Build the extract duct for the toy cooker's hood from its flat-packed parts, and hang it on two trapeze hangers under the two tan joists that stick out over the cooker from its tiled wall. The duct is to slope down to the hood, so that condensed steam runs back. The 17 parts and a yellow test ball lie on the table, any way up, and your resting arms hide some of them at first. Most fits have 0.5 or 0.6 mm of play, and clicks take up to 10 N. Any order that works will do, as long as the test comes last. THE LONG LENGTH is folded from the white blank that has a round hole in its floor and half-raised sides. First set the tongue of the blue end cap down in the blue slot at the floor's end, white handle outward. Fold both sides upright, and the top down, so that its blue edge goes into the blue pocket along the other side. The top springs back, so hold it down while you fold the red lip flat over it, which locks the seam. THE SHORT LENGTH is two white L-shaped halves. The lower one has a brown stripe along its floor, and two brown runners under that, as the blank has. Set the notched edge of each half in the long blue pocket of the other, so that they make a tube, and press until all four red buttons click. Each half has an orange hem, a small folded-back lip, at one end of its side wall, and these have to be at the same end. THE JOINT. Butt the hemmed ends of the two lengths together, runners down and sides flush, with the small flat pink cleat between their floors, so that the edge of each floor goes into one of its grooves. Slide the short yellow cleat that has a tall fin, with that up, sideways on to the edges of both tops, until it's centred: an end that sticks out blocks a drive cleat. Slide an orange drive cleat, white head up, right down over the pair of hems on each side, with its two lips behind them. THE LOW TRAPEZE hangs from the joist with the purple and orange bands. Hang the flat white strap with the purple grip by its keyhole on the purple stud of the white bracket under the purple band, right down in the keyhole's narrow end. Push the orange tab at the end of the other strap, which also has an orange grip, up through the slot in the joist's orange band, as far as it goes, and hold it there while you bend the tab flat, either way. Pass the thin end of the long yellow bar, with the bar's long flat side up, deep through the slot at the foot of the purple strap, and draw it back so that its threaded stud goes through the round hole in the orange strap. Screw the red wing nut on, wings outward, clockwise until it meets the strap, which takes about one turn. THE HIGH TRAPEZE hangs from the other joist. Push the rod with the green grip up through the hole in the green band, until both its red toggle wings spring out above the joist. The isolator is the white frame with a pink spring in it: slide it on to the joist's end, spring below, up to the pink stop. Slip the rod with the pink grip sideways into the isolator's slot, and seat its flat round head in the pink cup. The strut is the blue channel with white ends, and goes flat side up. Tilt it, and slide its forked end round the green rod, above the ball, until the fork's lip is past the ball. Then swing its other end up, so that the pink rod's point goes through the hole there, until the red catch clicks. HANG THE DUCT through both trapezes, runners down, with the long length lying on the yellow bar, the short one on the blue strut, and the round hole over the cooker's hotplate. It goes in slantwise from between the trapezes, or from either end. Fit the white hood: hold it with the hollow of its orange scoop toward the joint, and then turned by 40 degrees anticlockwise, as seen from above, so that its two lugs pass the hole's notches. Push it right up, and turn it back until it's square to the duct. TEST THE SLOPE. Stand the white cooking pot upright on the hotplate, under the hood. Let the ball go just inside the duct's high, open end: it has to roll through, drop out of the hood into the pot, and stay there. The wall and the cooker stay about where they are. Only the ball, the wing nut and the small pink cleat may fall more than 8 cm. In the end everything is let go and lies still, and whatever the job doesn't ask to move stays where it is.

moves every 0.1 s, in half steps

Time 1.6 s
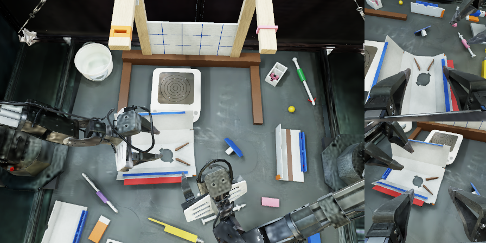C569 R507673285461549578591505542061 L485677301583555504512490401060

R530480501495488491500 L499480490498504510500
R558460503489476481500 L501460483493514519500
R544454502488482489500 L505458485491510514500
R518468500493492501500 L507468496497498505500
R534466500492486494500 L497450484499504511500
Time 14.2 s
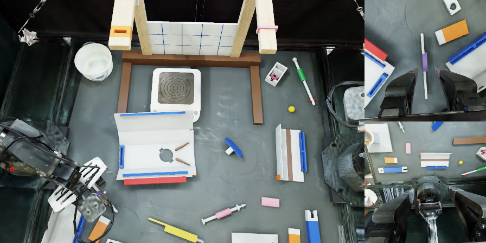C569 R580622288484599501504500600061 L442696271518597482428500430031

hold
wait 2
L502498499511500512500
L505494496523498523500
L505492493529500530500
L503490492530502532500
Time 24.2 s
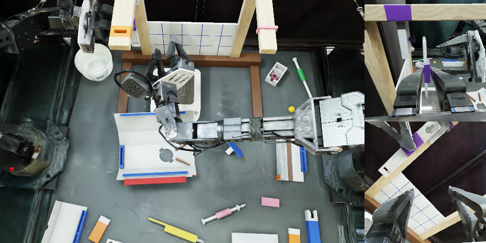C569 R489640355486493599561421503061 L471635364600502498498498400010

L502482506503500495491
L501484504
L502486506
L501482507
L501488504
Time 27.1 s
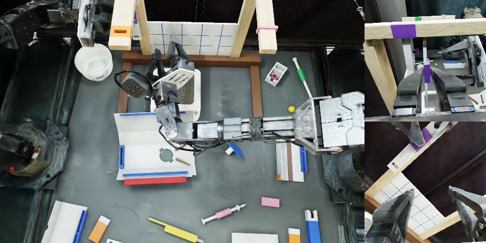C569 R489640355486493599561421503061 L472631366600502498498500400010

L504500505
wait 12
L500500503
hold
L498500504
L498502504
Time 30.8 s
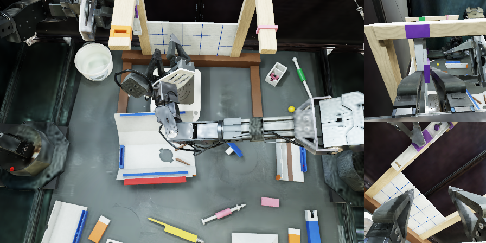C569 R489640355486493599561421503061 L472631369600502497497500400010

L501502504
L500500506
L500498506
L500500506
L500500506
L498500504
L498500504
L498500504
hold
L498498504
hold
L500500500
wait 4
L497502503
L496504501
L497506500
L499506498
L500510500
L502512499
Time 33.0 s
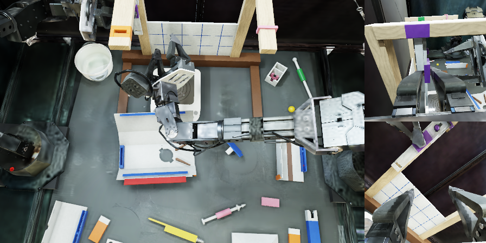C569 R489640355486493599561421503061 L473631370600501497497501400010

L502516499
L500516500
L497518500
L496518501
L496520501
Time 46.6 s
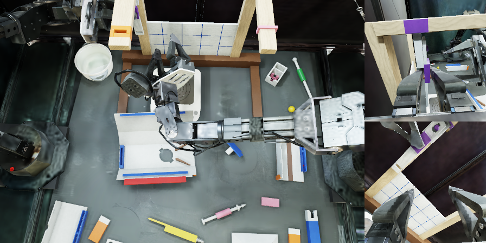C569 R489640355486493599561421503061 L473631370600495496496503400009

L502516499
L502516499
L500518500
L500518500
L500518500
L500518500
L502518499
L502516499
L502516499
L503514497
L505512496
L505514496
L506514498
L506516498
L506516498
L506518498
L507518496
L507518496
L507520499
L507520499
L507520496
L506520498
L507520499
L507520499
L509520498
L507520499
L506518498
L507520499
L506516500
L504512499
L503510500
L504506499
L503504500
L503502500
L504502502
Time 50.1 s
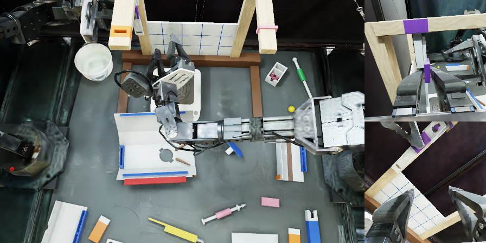C569 R489640355486493599561421503061 L473631370600496496496503400009

L504500499
L504500499
L504500502
L504500499
hold
L504498502
L503500500
hold
L504502499
L503500497497500503491
L503500497494500505491
L502502499495500504491
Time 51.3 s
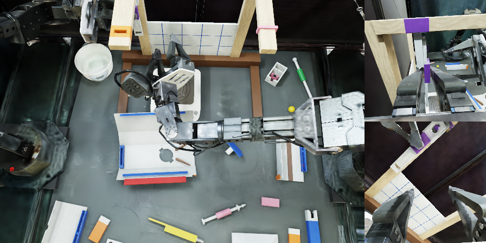C569 R489640355486493599561421503061 L473632370600498496496501400009

L503504497
L503504497
L503506497
L503508497
L502510499
L502512499
L503514497
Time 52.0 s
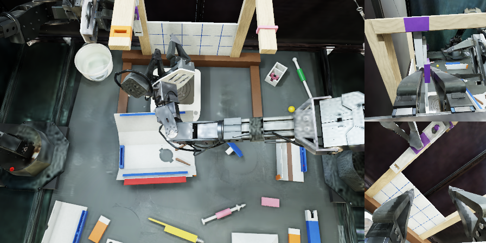C569 R489640355486493599561421503061 L473632370600498496496501400009

L503512497
L503512497
L503512497
L503512497
L503514497
L502512499
L503512497
L502512499
L503514497
L502508499497500500491
L498502501500500500491
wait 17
L500500500500500500514
L500500500500500500514
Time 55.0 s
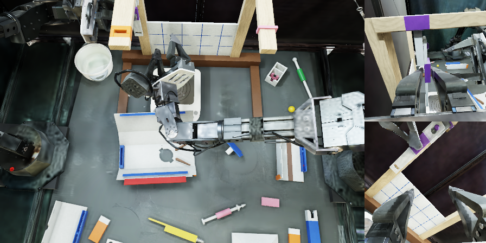C569 R489640355486493599561421503061 L472633370600498497497502400016

L500500500500500500511
L505498490
L506498489
L505496490
L505498490
L505498490
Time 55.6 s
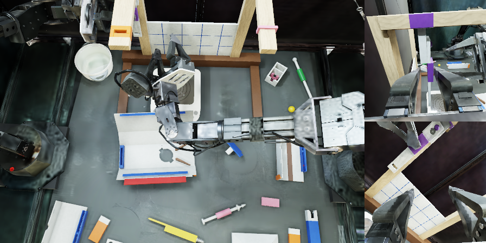C569 R489640355486493599561421503061 L472633371600498497498502400023

L505498493
L503500495
L503498495
hold
hold
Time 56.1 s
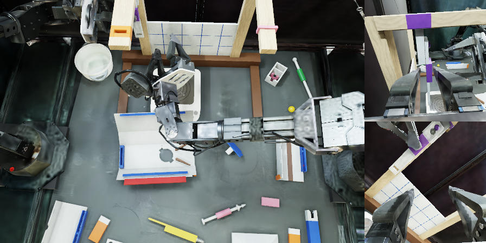C569 R489640355486493599561421503061 L472633370600498497497502400023

hold
hold
hold
hold
hold
hold
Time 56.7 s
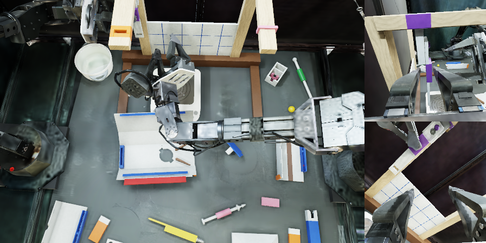C569 R489640355486493599561421503061 L472633370600498496496502400023

hold
hold
hold
hold
hold
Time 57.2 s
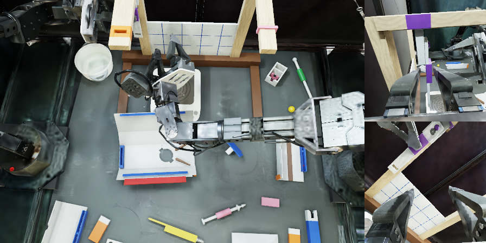C569 R489640355486493599561421503061 L472633370600498496496502400023

hold
hold
hold
hold
hold
hold
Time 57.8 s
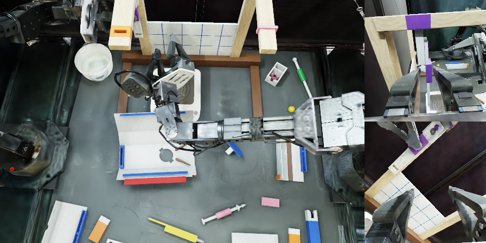C569 R489640355486493599561421503061 L472633370600498496496502400023

hold
hold
hold
hold
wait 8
R520500477489496496500 L477500501
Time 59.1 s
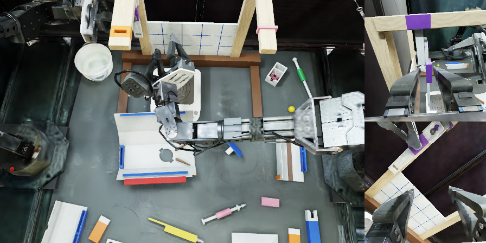C569 R490640355486494599560420504061 L472633370600498496496502400023

R541500456478492493500 L454500503
R542494453476490494500 L450500506
R545492445473490494500 L452504499501498502500
R552502444470490489500 L455506488501500504500
R547500454474492491500 L461506486
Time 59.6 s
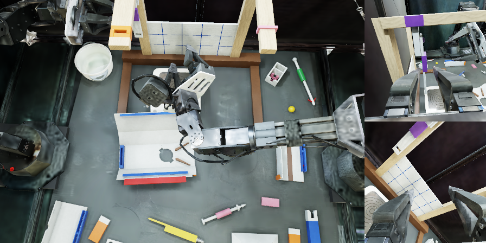C569 R499639345480514597555420523061 L463633369600499496496503400023

R546502449472490492500 L477510464499500511505
R552506447471490491500 L492514438500500518505
R546504452474492491500 L497514439501500520500
R543508452474492491500 L503516434501502520505
R543510449474490491500 L504520428500502521505
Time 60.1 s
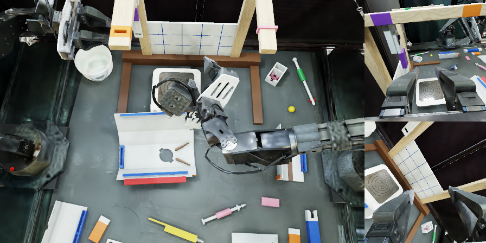C569 R510639335476534591548423541061 L461634356599511495495505400030

R546510449474490491500 L505520424501502523500
R545508448472490490500 L505520421501502523505
R546512447472490490500 L505522424501500523505
R546512447471490491500 L507524423500500524500
R546512447472490490500 L505524424501500526505
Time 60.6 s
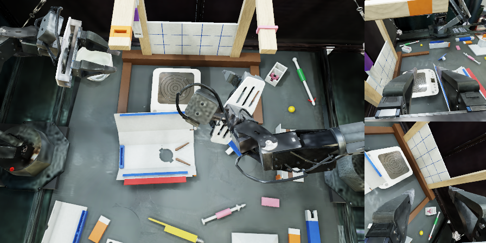C569 R519638325472551582541430558061 L463637339596526494493505400036

R546514447471490488500 L505524424503502524500
R545516445471490488500 L505524427503502524500
R545514445472490490500 L505524427503502524500
R548514445474490488500 L506524428503500524500
R545516445473490487500 L506524428503500524500
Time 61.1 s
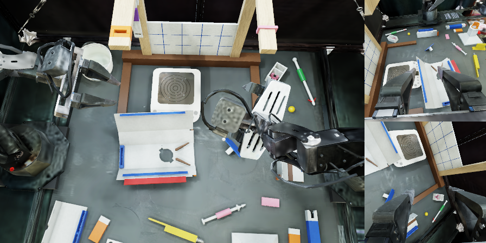C569 R531638313471569566532442575061 L463641318590544492489504401040

R545516442473490487500 L508524427505502524500
R547516441470490487500 L509522428507502523500
R544516443473490487500 L510516435510502521500
R546516444473490487500 L513512439511502519500
R547516441470488487500 L514510437511502519500
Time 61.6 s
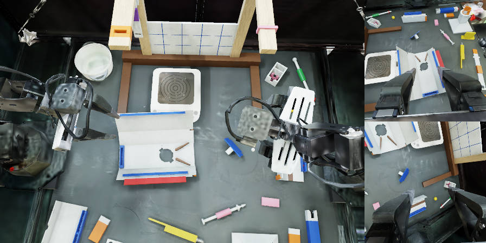C569 R542638302472583548523458588061 L463646301580560491488501401040

R541518443473488487500 L517508443513504518500
R542518442473490487500 L520516440514506519500
R544516441473488487500 L520524440513504521500
R544516443473488487500 L518524439511504519500
R542516442473488487500 L521528439510504521500
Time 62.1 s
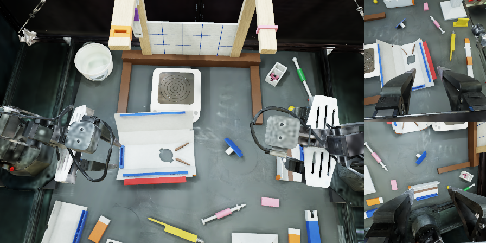C569 R552637291474593528515476596061 L464652286568573492485503401040

R542518442474490485500 L523536438510504523500
R542518442473488484500 L521540436510502523500
R543516439471488485500 L520544435508502525500
R544516441471488485500 L520546438507504523500
R544516441471488485500 L521550439507504523500
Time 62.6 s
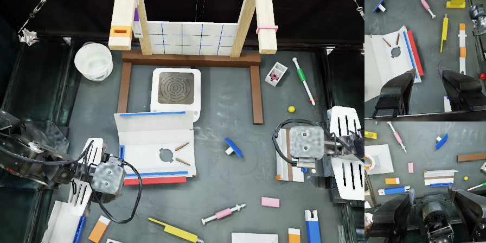C569 R562637281478597509508493599061 L465661273553585494482504402040

R526516459482490489500 L521552439505502524500
R507516475492494491500 L520554438505502524500
R498516486496496493500 L520552438504502523500
R496516490498496491500 L520552438504502523500
R495516491499498493500 L519554436503502524500
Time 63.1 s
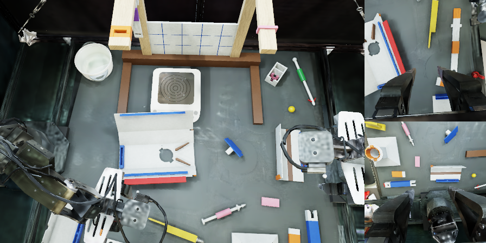C569 R566637276481598501505500600061 L468675259531595497479504402040

R494516490499496493500 L519552436504502523500
R493514492 L519554436504502523500
R496510495 L519554436504504523500
R497506497 L518550442504504523500
L517532459502504514500
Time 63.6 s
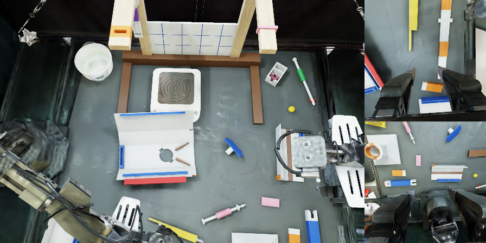C569 R565639275484599501504500600061 L469687247512599499478502403040

L517524464501502510500
L515524468502502509500
L515522468502502509500
L513518473501504507500
L513514478501502504500
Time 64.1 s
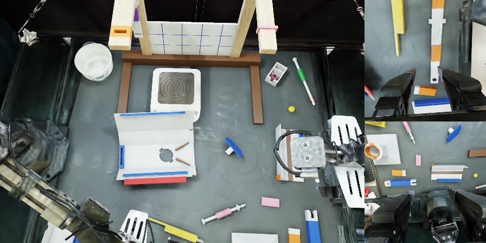C569 R565640275484599501503500600061 L470693241502600500477501403040

L513510481500502503500
L513510481501502502500
L512508484501502502500
L512508484501502502500
L512506484
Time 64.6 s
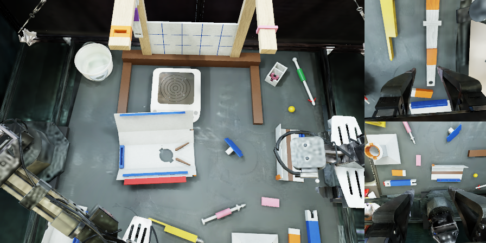C569 R565640275484599501503500600061 L470696238497600501477501403040

L514502488
L512498492
L512496492
L512496495
L512496495
L512496495
L510498496
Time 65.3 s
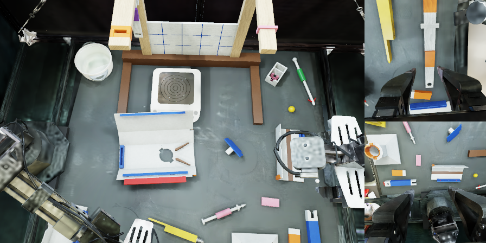C569 R565640275484599501503500600061 L471696237498600501476501403040

L507498499
hold
hold
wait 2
L503516495498502501500
L506528489
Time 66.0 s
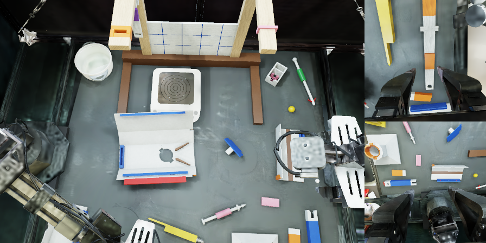C569 R565640275484599501503500600061 L472698236499600501475501403040

L505524490
L505522490
L503522492
L504522489500502500500
L501514492
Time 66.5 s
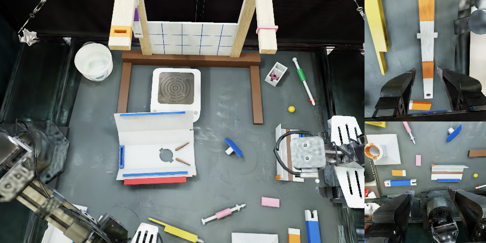C569 R565640275484599501503500600061 L473703235498600501475500403040

L500512494
L500514497
L502516499
L500514497
L500516500
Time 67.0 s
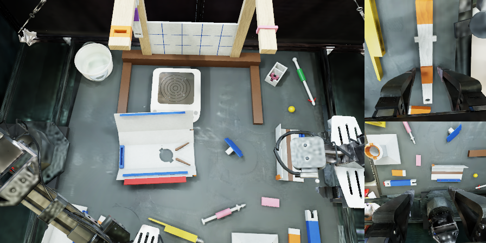C569 R565640275484599501503500600061 L474706234499600501475500403040

L499510498
L498512501
L497510500
L496512501
L497510500
L496512501
L496510501
L496512501
L497510500
L496512501
L496512501500500500468
L496510501500500500468
L493510501500500503481
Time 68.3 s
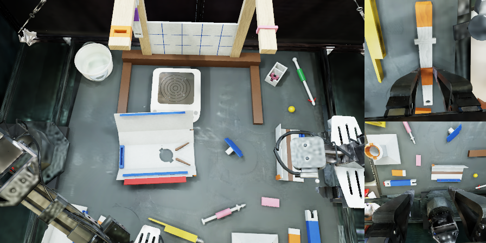C569 R565640275484599501503500600061 L475706233500600501474501403022

L491510502500500503487
L491510502500500503487
L490510501500500503487
L490512504
L490510501
L491510502
L490512504
L491510502
L490512504
L491510502
L490512504
L491510502
R502526511502486499500 L491484505
R501554523506470495500 L492456507
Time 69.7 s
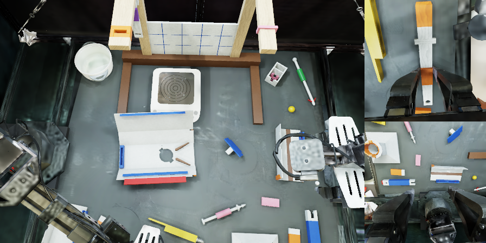C569 R565642276484599501496499600061 L474705234499600501474501403022

R503546521505478496500 L492458507
R507552520503476495500 L500444516505490490490
R508564522502468493500 L501434528513482478490
R511574522499462490500 L500426543518476471490
R511576519496460490500 L494428548520476472490
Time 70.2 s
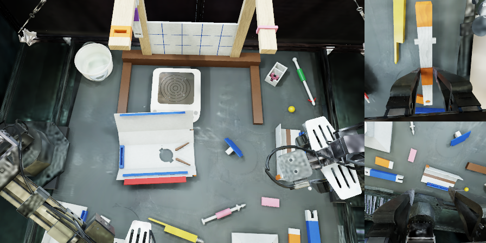C569 R566655281489599499469497595061 L474694239509599510486511402022

R512574514492460491500 L495432555522474470490
R511574509489462491500 L495432558522474470490
R507570502483464493500 L495432558522474470490
R505566496480464496500 L493434559523474472490
R498556491476468500500 L493434559523474472490
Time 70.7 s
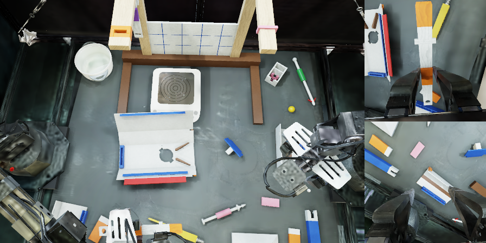C569 R567669282494599487440507580061 L474680250526592530512527405022

R491552487470470502500 L494434561525474471490
R477540483467476508500 L496436562525474471490
R469532479464480510500 L494438563525474471490
R455520481463486516500 L494440566525472471490
R445512482462490520500 L494442566525472471490
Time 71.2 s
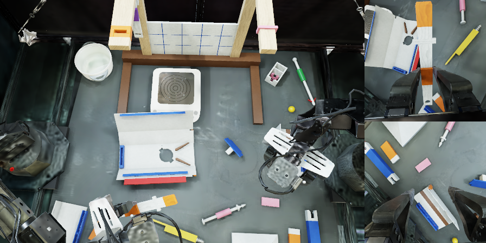C569 R559676279490592462423517562061 L473667262537578551538538416022

R433500490463496524500 L495448573525472471490
R422490496464502529500 L493450577525472471490
R442486500476504521500 L495468555518482481490
R440482507480506520500 L496474556517482483490
R428478509477506523500 L495476565517480480490
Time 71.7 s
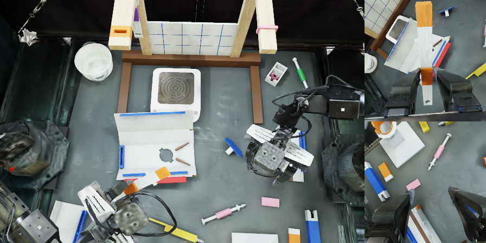C569 R546675279476579444420516557061 L473659273540563567557540429022

R435478511479508521500 L494478563515480481490
R434474518480510523500 L496478572517478480490
R429472522480512526500 L496480583520476477490
R440474520483510523500 L496486575517480483490
R443476523486510520500 L496486578518480481490
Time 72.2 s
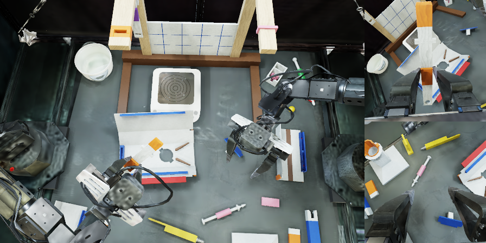C569 R533671283460567437421510560061 L473655287537549579573537442022

R440470526487510522500 L495488586518478479490
R450474522487510519500 L493488577517480483490
R448472529487512519500 L493488580518478481490
R441470536487512522500 L493488586521476479490
R448472532489512520500 L493490575518480481490
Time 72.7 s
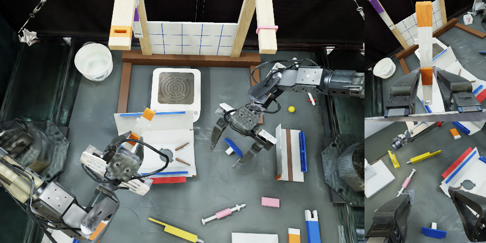C569 R521668289447556436424503565061 L472653302531534589586530458022

R448468537487512522500 L493492577518480484490
R442464543487514525500 L491494582520478483490
R446464542488514523500 L492496576518480484490
R446464547488516523500 L492498570518480487490
R445462553488516526500 L491496569519482486490
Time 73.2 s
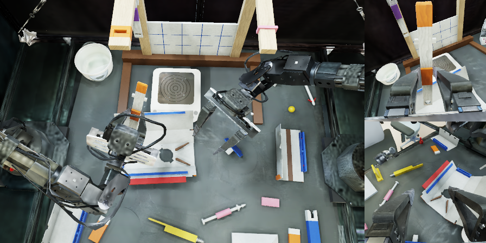C569 R510663298434542438431497572061 L472651316522521595594520473022

R446462557490516525500 L491494566518482487490
R448460562490518525500 L491496572519480486490
R448458562488518526500 L492494579521478484490
R463464546491512521500 L489496563518482490490
R467464550491514521500 L488496566518482490490
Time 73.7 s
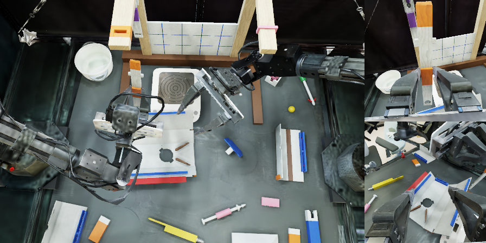C569 R501659308422529444439491579061 L472649329512510599599510487022

R462460557493516522500 L489494573518480484490
R470466550493514519500 L488496566518482487490
R470462557493514522500 L490498540512488495490
R469460559494516524500 L495498515506494500490
R470462557496514522500 L498500504
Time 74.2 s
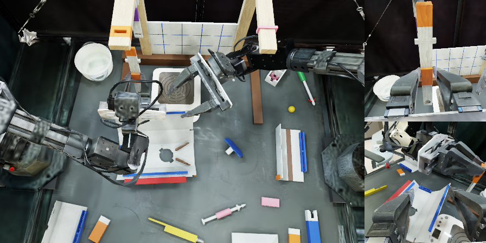C569 R493655321413515452451487586061 L471649339503501600600502497022

R477464552494514521500 L497500503
R483464544494512518500 L495500504
R487468537496510514500 L497498503
R491468532498508513500 L497500503
R492472528498506513500 L497500503
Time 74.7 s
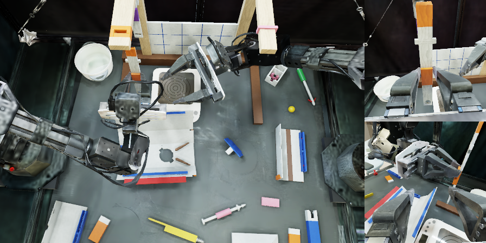C569 R489653328409507459458485590061 L471648339502500600600503498022

R494470524498506513500 L497500503
R494472521499506511500 L497500503
R494470521499504511500
R496472522498504510500
R497474518498504510500
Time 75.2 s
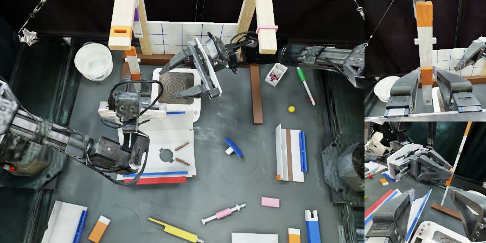C569 R488652332408503461462484591061 L470648339502500600600503498022

R499474514499504508500
R500476506500502506500
R501476507
R501478504
R501478504500500506500
R501480504
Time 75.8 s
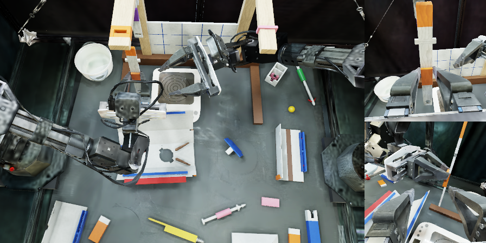C569 R487651333407501462463484591061 L470648339502500600600503498022

R503482503
R502488499
R500490500
R502490499
R502492499
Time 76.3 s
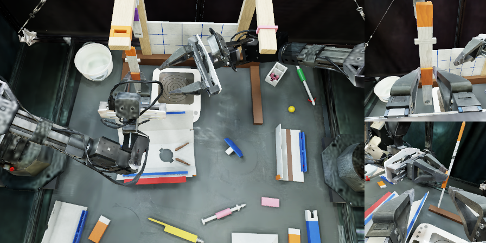C569 R488650333407500462463483591061 L470648339502500600600503498022

R502494499
R500496500
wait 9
L498494501
L497490500500502497490
L497484500
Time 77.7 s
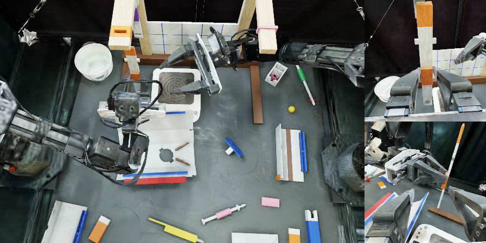C569 R488649333407500463463483591061 L470648339502500600600502498022

L497480500
L497480500
L497476500
L496476498500502497490
L499476498
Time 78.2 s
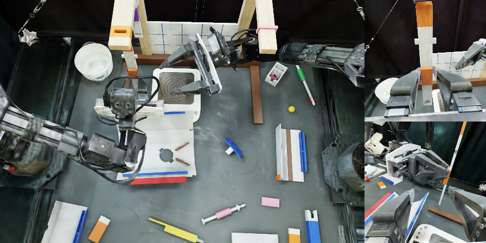C569 R488649333407500463463483591061 L469645339502500600600501498022

L497478497
L497478497
L499482498
L502488499
L503492497
